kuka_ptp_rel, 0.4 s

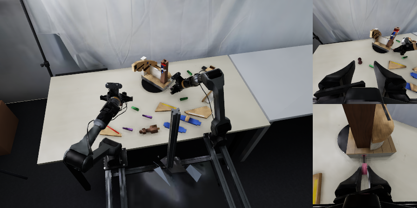R joints 11 121 -59 -82 -22 60, 438 -140 33, 51 43 -74, 65 -76 0, 14. L joints -34 43 -35 34 35 -40, 244 219 266, 84 -17 -51, -21 -98 -3, 48. Camera -560 166 1146, 62 -12 -78, -18 -98 0

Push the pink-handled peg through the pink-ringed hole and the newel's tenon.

R: PTP_REL {A1 0.82, A2 0.88, A3 -1.99, A4 -0.75, A5 0.43, A6 1.59}
R: GRIP(0.3)
L: GRIP(47.9)
